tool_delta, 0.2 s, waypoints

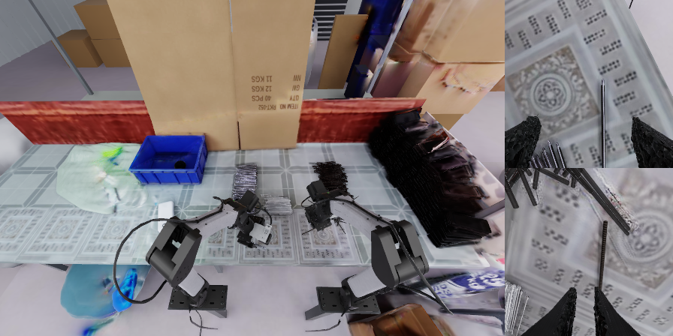R 247 828 382, -4 99 12, 39 12 -91, 18. L 10 827 321, 43 90 -10, -45 12 -89, 77. Camera 877, -1 76 65, 100 2 0

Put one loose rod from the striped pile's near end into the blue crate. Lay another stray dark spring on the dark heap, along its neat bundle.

R501503511496500502514 L499504510496500496460
